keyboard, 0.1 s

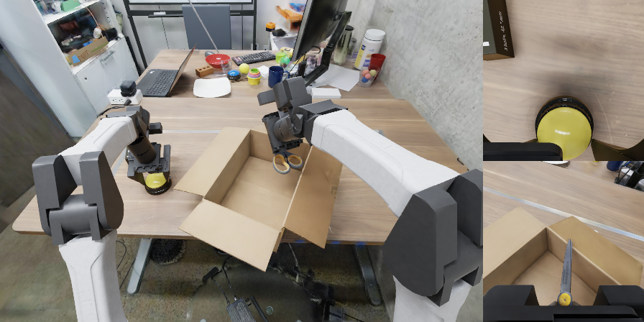R 99 454 473, -16 71 68, 95 -8 30, 19. L -288 577 455, -4 97 25, 99 1 13, 73. Camera 616, -1 73 68, 100 1 0

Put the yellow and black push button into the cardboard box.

R> a4 f9 s1 x19 L> x1
